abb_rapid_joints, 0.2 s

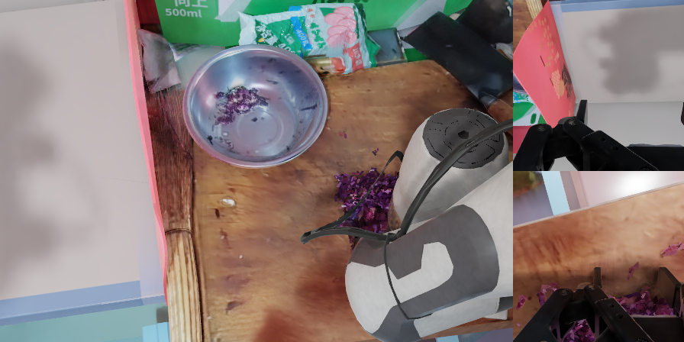R joints 4 14 2 -152 -7 167 23, 412 -198 13, 0 -1 -100, 21 98 0, 57. L joints 1 -63 8 -160 2 125 5, 349 294 403, 46 -2 -89, 2 100 -2, 87. Camera 71 18 969, 47 -5 -88, -10 -99 0
T_ROB_R: MoveAbsJ [4.3,14.2,1.6,-152.4,-6.6,166.8,23.2], vmax, fine, tool0;
T_ROB_R: g_MoveTo 56.6;
T_ROB_L: MoveAbsJ [1.1,-62.7,7.7,-159.9,2.0,125.2,5.4], vmax, fine, tool0;
T_ROB_L: g_MoveTo 87.3;

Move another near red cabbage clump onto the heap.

T_ROB_R: MoveAbsJ [4.6,15.0,1.4,-152.2,-6.8,167.8,23.7], vmax, fine, tool0;
T_ROB_R: g_MoveTo 55.8;
T_ROB_L: g_MoveTo 87.4;
